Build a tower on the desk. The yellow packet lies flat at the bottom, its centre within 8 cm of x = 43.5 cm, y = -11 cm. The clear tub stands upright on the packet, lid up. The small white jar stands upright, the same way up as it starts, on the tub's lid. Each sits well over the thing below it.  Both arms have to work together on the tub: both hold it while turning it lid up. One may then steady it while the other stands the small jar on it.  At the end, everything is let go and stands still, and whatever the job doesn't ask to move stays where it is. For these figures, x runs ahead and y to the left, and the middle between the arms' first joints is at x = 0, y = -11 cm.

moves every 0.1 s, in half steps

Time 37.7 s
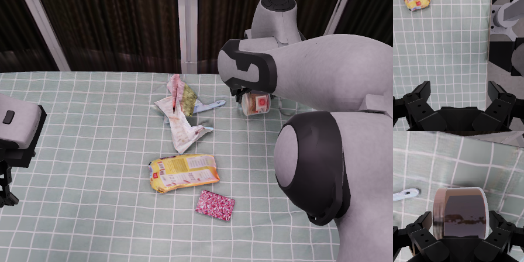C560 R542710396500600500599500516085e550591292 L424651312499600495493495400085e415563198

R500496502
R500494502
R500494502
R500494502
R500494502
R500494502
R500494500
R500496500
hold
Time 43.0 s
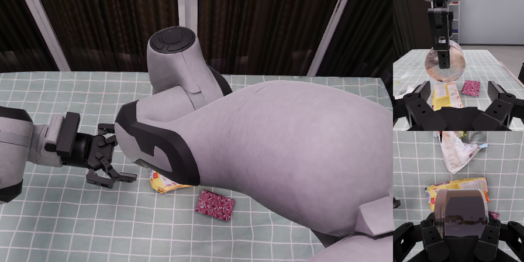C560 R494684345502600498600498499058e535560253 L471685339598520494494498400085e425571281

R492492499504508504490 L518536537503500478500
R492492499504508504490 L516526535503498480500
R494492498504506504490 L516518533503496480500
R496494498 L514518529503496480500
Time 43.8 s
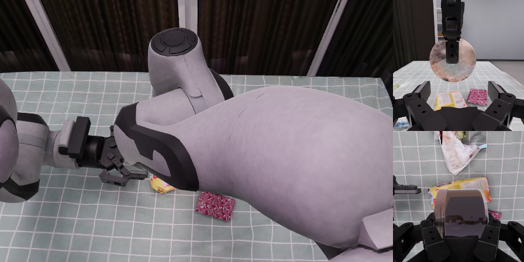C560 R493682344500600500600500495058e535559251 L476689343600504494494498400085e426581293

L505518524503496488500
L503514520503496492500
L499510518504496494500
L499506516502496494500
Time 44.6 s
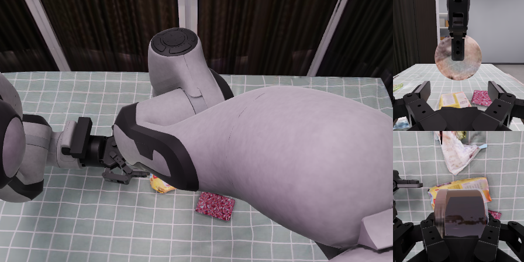C560 R493682344500600500600500495058e535559251 L477691345600501495495499400085e426584296

L500506504
hold
hold
hold
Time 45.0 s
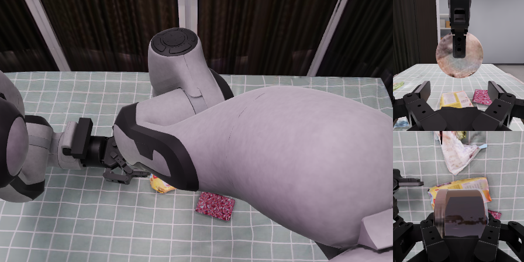C560 R493682344500600500600500495059e535559251 L477692346600500496496500400085e426586297

L500496500
L500496500
L500496500
L500496500
L500496498
L500496498
L500496498
L522494499
L544494497
L544494495
L550496493
L548498493
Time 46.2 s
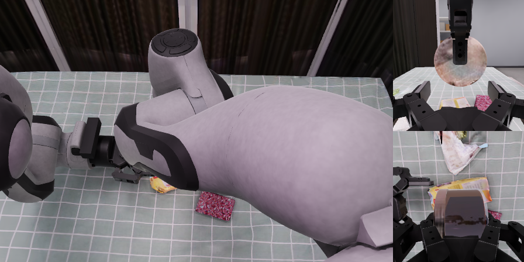C560 R493683344500600500600500495059e535559251 L483691346600497495495500400085e428586297

L546498495
L542496495500500506500
L536496494500500506500
L528494494498500506500
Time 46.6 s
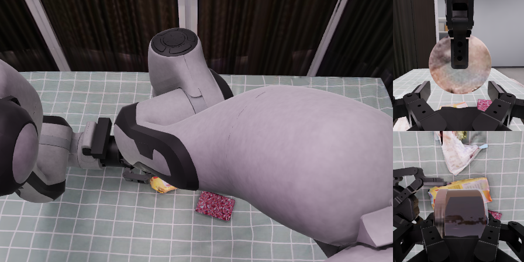C560 R493683345500600500600500495059e535559251 L489690345600497495495501400085e430586296

L524494495499498508500
L522492497499498508500
L522492495499498508500
L522490493496498506500
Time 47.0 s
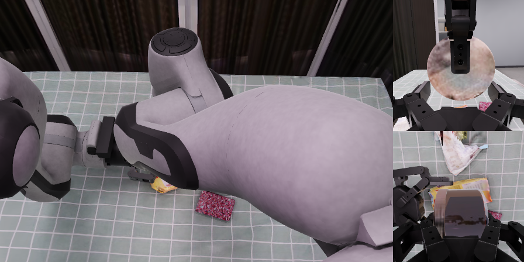C560 R493683345500600500600500495059e535559252 L491690346600497495495502400085e430585296

L516492493496498506500
L511494491497498508500
L505498492497498508500
L503498492497498508500
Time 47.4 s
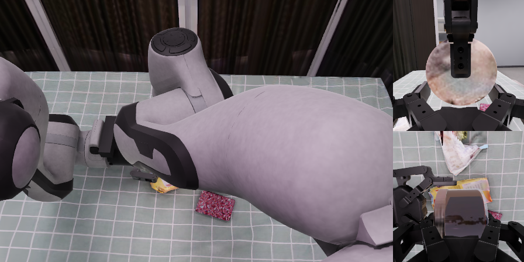C560 R493683345500600500600500495059e535560252 L492689346600497495495502400085e431584295

L503498492496498506500
L503498492496498506500
L503496492496500506500
L504496494
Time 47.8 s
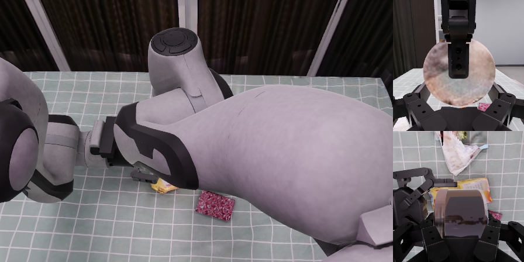C560 R493683345500600500600500495059e535560252 L493689345600499495495500400085e431583294

L502496498
hold
hold
L496506502
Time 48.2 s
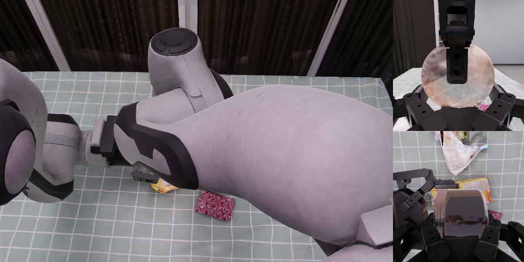C560 R493683345500600500600500495059e535560252 L493688345600500495495500400085e431582293

L498506502
L498504500
L500504500
L500504500
L500504500
L500504500
L500504500500500500460
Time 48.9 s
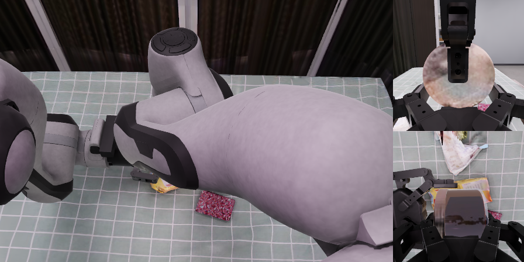C560 R493683345500600500600500495059e535560252 L493688345600501495495500400085e431582293

L500504500500500500460
L500504500500500500460
L502504500500500498460
L502504500500500498460
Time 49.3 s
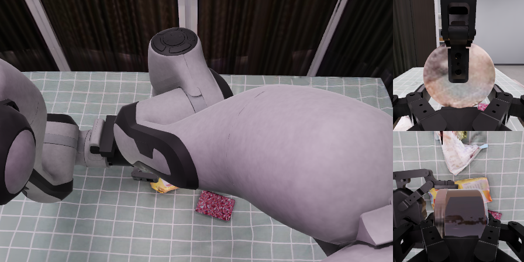C560 R493683345500600500600500495059e535560252 L493688345600501496496500400078e431582293

L502504500500500498460
L500504500
L500504500
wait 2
R500498502501500512490 L498502502501500512490
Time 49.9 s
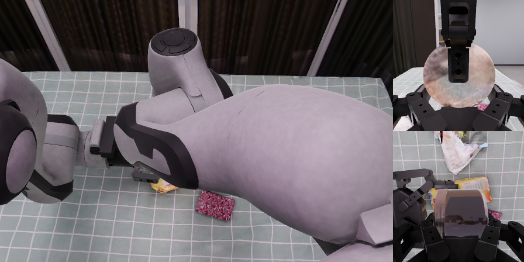C560 R493683344500600500600500495059e535560252 L493689344600500495495499400078e431582293

R500496502502500524490 L496502502502500524490
R500496502503500540490 L492502502503500542490
R502494500505502550490 L490500501506500556490
R500492494505502554490 L486496495506502566490
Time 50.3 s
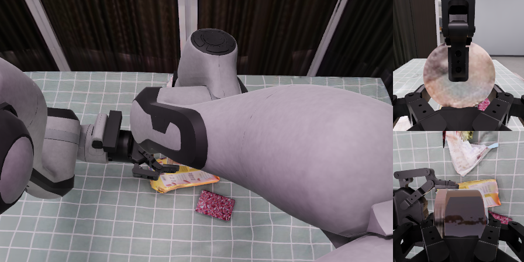C560 R494684346480598499598520496059e536560252 L493690346599514496496498400078e432578288

R495488488505502554490 L481492489506502568490
R493486484505502554490 L479488485506502568490
R493486480505502552490 L479486483506502566490
R493486480505502554490 L479486481506502566490
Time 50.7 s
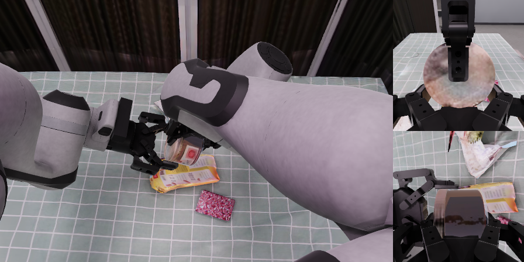C560 R494684347452588501588548496059e539560253 L492689347590544495495499400078e433568276

R491486481503502554490 L479484481504500564490
R491488483504500556490 L479484483504500564490
R489490485504500556490 L477486485504498564490
R489492487502500558490 L477486489506498564490
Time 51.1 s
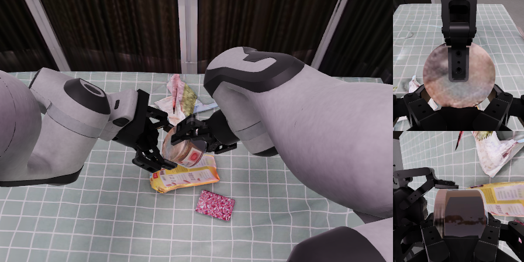C560 R495683346430571504571570497059e543561255 L491688346573569494494498400077e433563266

R489494489502500558490 L477486491506498564490
R488494493502500558490 L478486493508496564490
R488494495502500560490 L478484497510496562490
R486494499504498562490 L478480501510496560490
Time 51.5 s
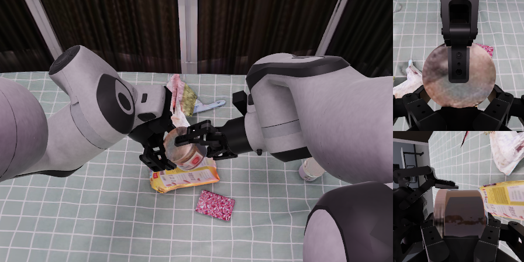C560 R495684344413549504549587497059e548564262 L490687345547588494493496400077e433561260

R486494501504498562490 L480478501512496557490
R488494503504500564490 L482478505512498557490
R490494505504500562490 L484478507511498555490
R490494507504500562490 L489476509511500553490
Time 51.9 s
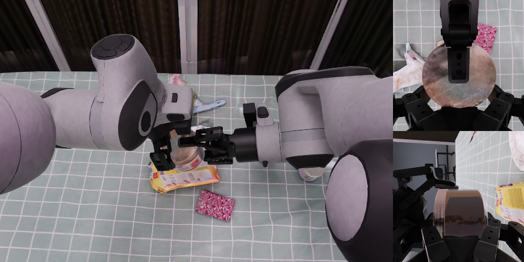C560 R494684344403522504522597499059e556571272 L488686344519598496495497400077e434560257

R490494505502500560490 L490476507509500552490
R490494507501502544490 L491480509508502536490
R493496508498502528490 L495486510505502520490
R493498510497502514490 L495490512505504510490
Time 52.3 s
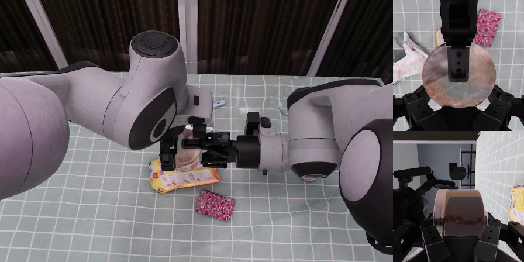C560 R494684343400502504502600501059e563579280 L488685344502600498496498400077e436560257

R493494510498502506490 L493488510504502506490
R493492508 L493486508504502504490
R492492504 L492486506504502504490
R492494502 L494488504
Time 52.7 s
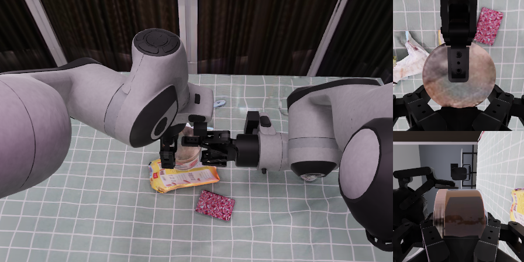C560 R494683345400501504501600501059e563580280 L487684345500600499495499400077e436560258

R494496500 L494490500
R496498498 L496494498
R498498496 L498494496
R498500496 L500494496
